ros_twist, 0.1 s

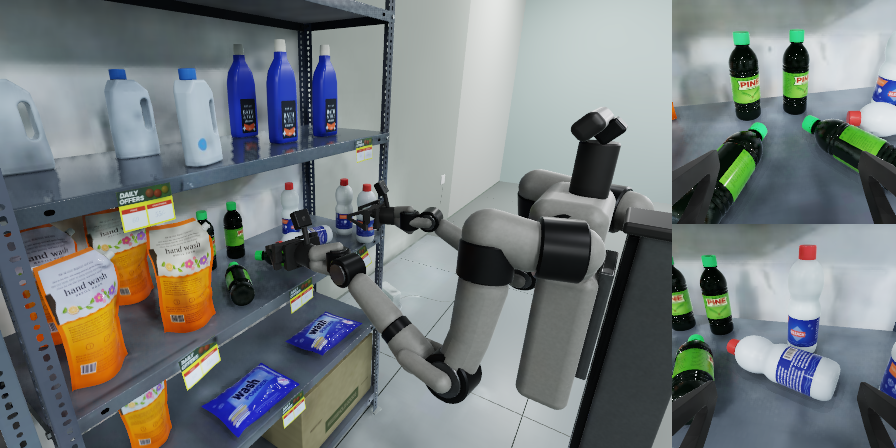R 656 -193 155, 98 20 -7, 20 -98 0, 89. L 657 137 155, 98 -20 -7, -21 -98 0, 89. Base. Camera -17 790 552, 57 -75 -34, -79 -61 0

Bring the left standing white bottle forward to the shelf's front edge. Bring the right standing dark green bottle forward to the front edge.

right_twist: {linear: {x: 0.000, y: 0.000, z: 0.000}, angular: {x: 0.00, y: 0.00, z: 0.00}}
right_gripper: {position: 0.089}
left_twist: {linear: {x: 0.000, y: 0.000, z: 0.000}, angular: {x: 0.00, y: 0.00, z: 0.00}}
left_gripper: {position: 0.089}
cmd_vel: {linear: {x: 0.046, y: 0.022}, angular: {z: -0.01}}
